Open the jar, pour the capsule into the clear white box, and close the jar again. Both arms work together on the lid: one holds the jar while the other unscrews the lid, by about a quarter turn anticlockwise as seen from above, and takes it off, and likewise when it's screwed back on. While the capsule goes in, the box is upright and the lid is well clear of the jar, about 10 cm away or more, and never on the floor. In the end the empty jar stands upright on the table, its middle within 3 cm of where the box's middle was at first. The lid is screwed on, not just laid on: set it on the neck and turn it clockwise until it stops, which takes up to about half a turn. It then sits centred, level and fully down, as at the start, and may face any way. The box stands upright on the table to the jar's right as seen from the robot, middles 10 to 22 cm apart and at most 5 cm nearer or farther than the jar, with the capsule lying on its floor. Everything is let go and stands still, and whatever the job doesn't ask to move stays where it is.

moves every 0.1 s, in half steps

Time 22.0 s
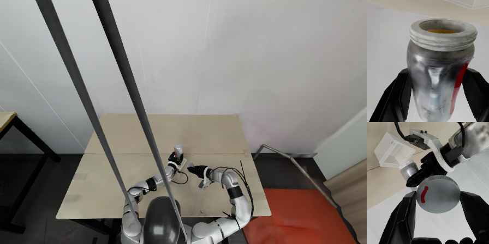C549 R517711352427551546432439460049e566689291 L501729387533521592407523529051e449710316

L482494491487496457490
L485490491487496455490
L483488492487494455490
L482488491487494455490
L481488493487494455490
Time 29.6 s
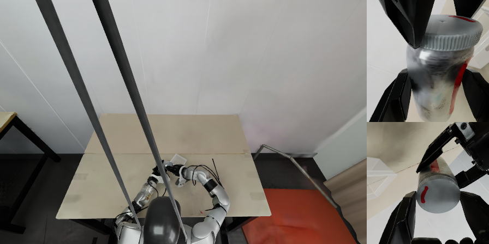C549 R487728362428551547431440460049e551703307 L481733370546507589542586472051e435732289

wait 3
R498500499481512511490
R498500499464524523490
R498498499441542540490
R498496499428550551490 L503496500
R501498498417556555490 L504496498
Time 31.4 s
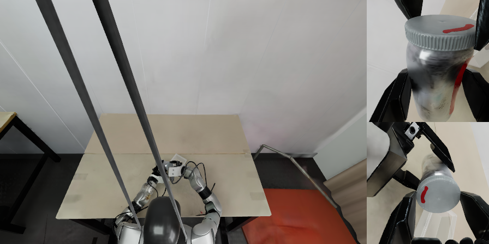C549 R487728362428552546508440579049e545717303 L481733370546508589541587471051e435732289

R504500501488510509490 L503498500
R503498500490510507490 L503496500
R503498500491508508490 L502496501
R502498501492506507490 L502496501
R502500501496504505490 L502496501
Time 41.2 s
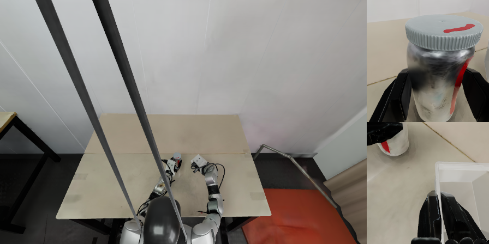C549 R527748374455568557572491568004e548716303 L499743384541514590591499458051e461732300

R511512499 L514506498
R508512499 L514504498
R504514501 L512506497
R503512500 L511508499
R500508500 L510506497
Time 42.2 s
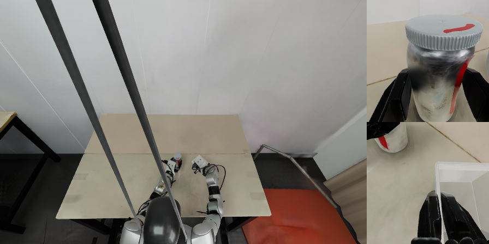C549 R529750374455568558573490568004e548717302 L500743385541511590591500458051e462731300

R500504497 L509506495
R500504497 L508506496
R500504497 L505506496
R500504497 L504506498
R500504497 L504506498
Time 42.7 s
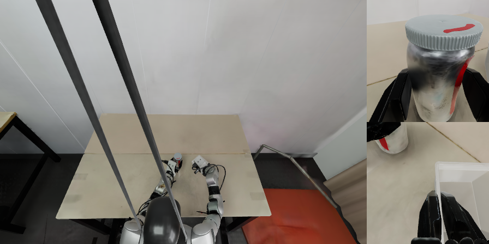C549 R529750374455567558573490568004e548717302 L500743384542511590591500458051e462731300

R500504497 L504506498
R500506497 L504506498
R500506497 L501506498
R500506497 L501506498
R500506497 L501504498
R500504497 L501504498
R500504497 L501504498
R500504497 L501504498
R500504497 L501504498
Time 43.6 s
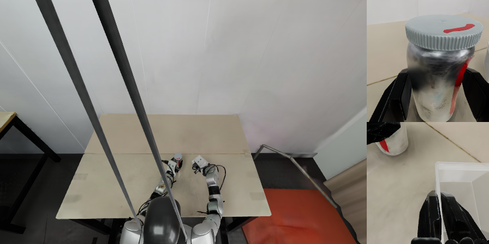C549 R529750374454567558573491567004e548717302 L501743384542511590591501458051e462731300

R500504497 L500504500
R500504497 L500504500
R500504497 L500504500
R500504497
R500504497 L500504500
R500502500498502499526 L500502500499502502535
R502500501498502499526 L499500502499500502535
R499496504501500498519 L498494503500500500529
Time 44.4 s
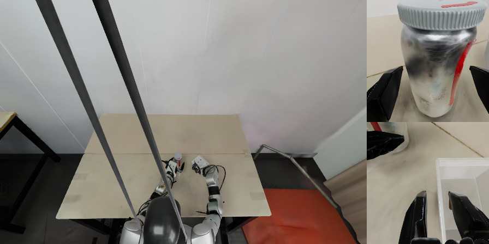C549 R529752374455568557575493566028e548717302 L501747384543516589590501457080e462731299

R500492507 L498478506507498498509
R503466500 L488474483508500496500
R508440493 L477470462509498495500
R515420487506498499500 L473460444511500496500
R519422485 L472450448512500497500
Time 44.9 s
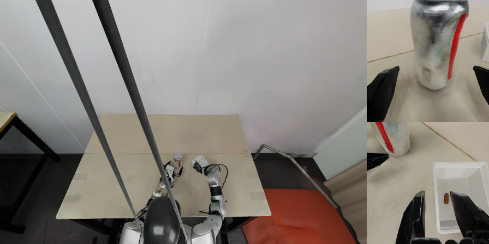C549 R531744371455569557574493566030e551715301 L497748376542518589590500457085e458736292

R519432485 L478448453512502497500
R513454493 L488454473512500497500
R512462494 L490456480511500496500
R515464494 L489460481508500496500
R519462492 L487462480508500496500
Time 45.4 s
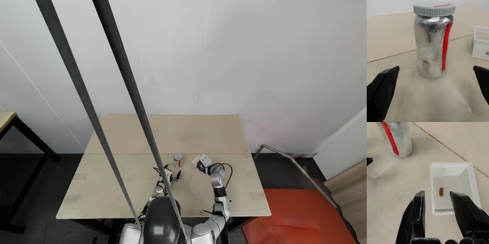C549 R534736368455569557574493567030e555713299 L494743369543516589590501456085e455739285

R515468494 L491462483508500496500
R514472495 L491466485508498496500
R514474498 L493468487508498496500
R514474498 L491470488508500496500
R514474498 L491470488507500498500
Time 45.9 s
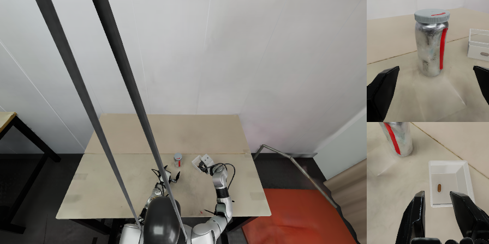C549 R536733366455569557574494567030e557711298 L492741365543515589590502456085e453740282

R513474500 L491472488505500496500
R510480500 L495474494506498495500
R508484503 L497478498506498495500
R506484505 L497482500506500495500
R506486505 L497480500506500495500
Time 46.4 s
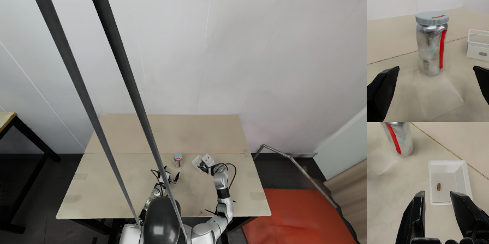C549 R536732366454569557574494567030e557711298 L492740364543516589590501456085e453740281

R506486505 L497482500506500495500
R506486505 L497482500505498496500
R506486505 L497482500505498496500
R508486506 L497482500505498496500
R508486506 L499480502508500496500
R508486506 L499480502508500496500
R508486506 L499480502508500496500
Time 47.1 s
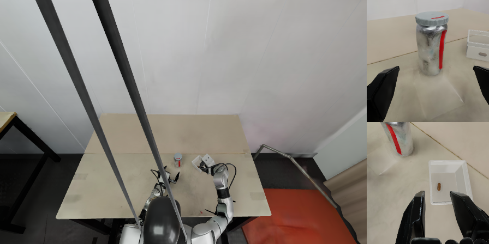C549 R536732366454569557574494567030e557711298 L492739364543516589590501456085e453740281

R508486506507500498500 L496482502505498496500
R508486506506500499500 L496482502505498496500
R506486505 L496484502505498496500
R506486505 L499480502508500496500
R508486506 L499480502508500496500
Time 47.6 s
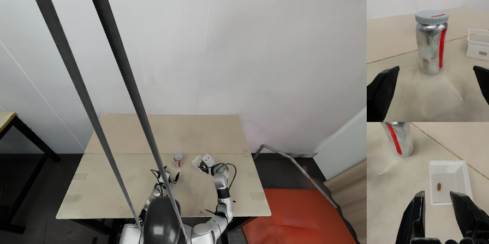C549 R536732366454568557574494567030e557711298 L492740364543516589590501456085e453740281

R508486506505500496500 L499480502508500496500
R508488506 L496482502506498495500
R508488506505500496500 L496482502506498495500
R505486506507500498500 L496482502505498496500
R505488506 L497484500505500496500
R505486506 L499484502505500496500
R505486506 L499480502508500496500
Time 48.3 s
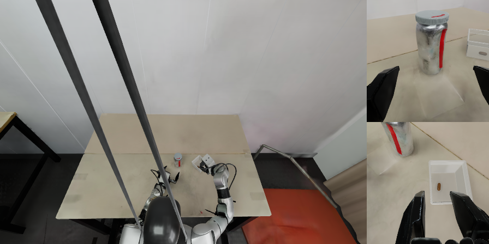C549 R537732366454568557574494567030e557711298 L492740364543516589590501456085e453740281

R505488506 L499480502508498496500
R505488506 L499480502508498496500
R505486506 L496482502505498496500
R505486506 L497482500505500496500
R505488506 L497482500506500495500
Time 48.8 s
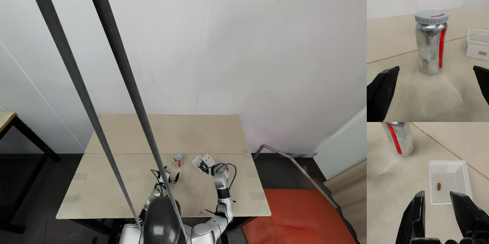C549 R537732366454568557574494567030e557711298 L492740364543516589590501456085e453740281

R505488506 L499480502508500496500
R505486506 L498480503508498496500
R505486506 L496484502505498496500
R505488506 L496484502505498496500
R505488506 L499482502505500496500
R505488506 L499482502506500495500
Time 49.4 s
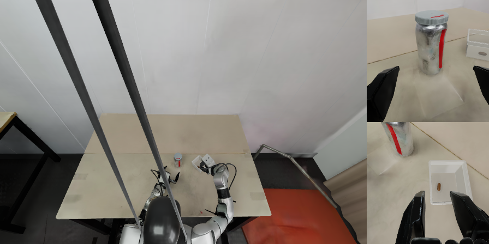C549 R536732366454568557574494567030e557711298 L492740364543516589590501456085e453740281

R505488506 L499480502508500496500
R505486506 L498480503508498496500
R506488505 L496482502505498496500
R505492504 L496484502505498496500
R505492504 L499482502505500496500
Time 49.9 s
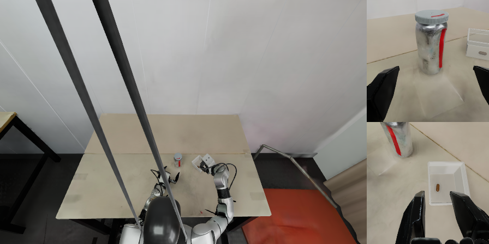C549 R537731366454568557574493567030e557710298 L492740364543516589590501456085e453740281

R505492504 L499480502508500496500
R503492502 L499480502508500496500
R503492502 L498478503508498496500
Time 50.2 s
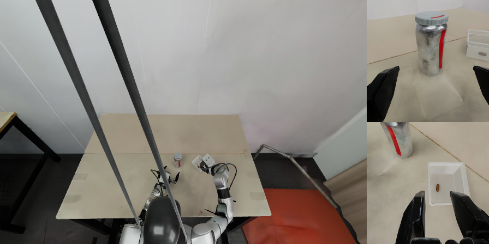C549 R537731366454568557574493567030e557710298 L492740364543516589590501456085e453740281

done
